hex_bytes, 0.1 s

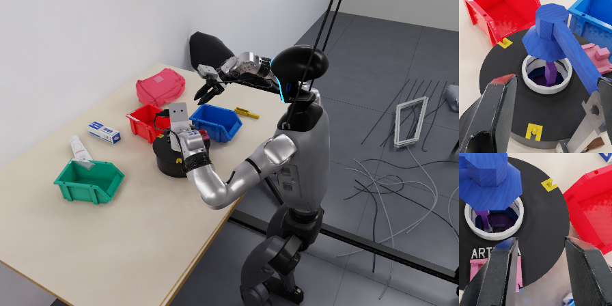R -103 675 1098, -75 59 -31, -44 -9 89, 26. L -146 662 916, -16 41 90, 98 -1 18, 46. Camera 881, 0 64 77, 100 0 0

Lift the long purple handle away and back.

800800800800800800ACA7F08127D97C37E68176B9
